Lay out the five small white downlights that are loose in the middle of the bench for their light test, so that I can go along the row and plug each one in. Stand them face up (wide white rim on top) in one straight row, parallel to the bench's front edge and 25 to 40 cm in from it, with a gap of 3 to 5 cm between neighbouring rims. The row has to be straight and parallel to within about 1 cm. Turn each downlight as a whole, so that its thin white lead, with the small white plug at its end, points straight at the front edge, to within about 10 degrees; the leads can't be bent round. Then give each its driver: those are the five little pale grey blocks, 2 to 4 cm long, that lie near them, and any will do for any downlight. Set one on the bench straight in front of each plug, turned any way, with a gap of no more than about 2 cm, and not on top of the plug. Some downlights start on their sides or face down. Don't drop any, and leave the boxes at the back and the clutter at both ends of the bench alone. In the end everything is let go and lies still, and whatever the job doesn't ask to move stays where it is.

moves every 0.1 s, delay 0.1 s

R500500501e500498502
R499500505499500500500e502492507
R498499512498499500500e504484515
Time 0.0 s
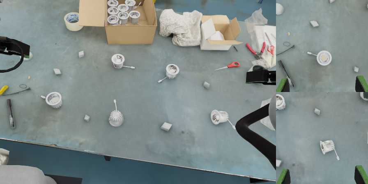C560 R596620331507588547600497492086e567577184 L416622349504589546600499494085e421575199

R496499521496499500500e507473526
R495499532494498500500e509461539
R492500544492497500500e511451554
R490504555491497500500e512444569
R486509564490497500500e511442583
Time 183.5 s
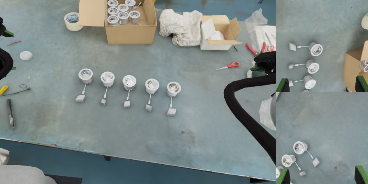C560 R596620331506588547563533430086e567577184 L416622349504589546489454588085e421575199

hold
hold
hold
hold
hold
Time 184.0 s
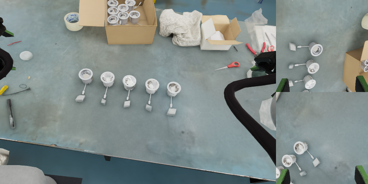C560 R596620331506588547563533430086e567577184 L416622349504589546489454588085e421575199

done
